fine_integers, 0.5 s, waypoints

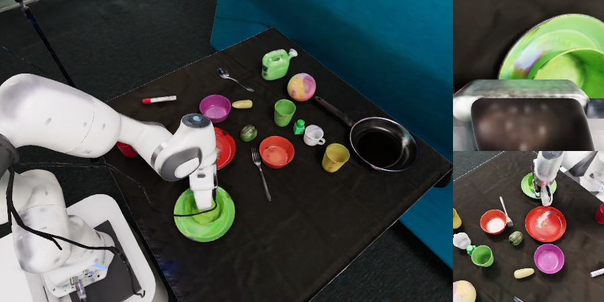R 388 -90 42, -11 -21 -97, -48 -84 24, 27. Camera 230 -435 860, 31 44 -84, 82 -57 0
38838,-9008,4243,28074,-7476,-794,2708

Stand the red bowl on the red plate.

43078,-9534,9482,29634,-5961,-702,4156
